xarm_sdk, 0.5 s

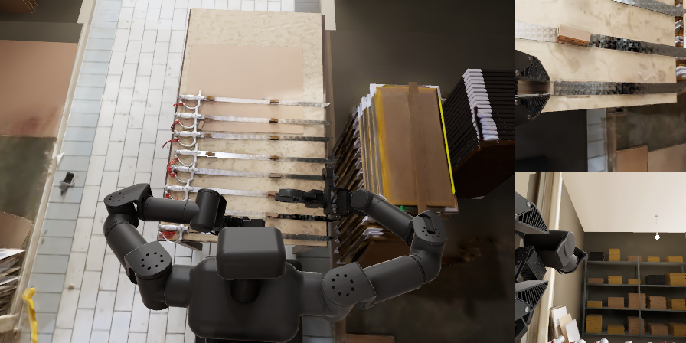R 310 -82 236, 0 98 20, 0 20 -98, 57. L 195 -17 51, 1 -50 -86, -100 -1 -1, 17. Camera 39 -21 1313, 31 2 -95, 8 -100 1
right.set_servo_cartesian([309.6, -82.0, 235.6, -78.3, 0.1, 0.1])
right.set_gripper_position(449)
left.set_servo_cartesian([195.2, -16.8, 51.1, -179.5, -30.3, -89.9])
left.set_gripper_position(136)

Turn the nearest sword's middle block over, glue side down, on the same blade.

right.set_servo_cartesian([309.4, -82.0, 235.4, -78.2, 0.1, 0.0])
right.set_gripper_position(454)
left.set_servo_cartesian([192.3, -17.4, 27.4, -179.8, -30.3, -89.7])
left.set_gripper_position(93)
